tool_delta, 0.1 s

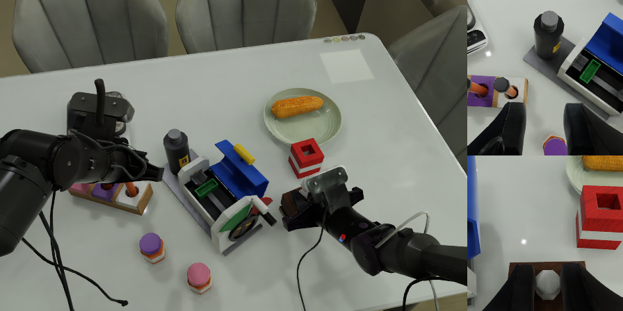R 138 657 374, -34 57 75, 91 0 41, 17. L -167 505 346, 15 82 55, 96 0 -27, 25. Camera 743, 0 82 58, 100 0 0

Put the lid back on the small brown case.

R495499502501500500483 L500500500500500500501
